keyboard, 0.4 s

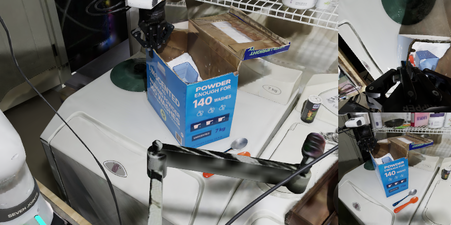R -46 481 856, 0 100 0, 89 0 45, 6. Camera 706, 0 64 77, 100 0 0

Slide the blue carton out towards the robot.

> a7 s7 q3 x6
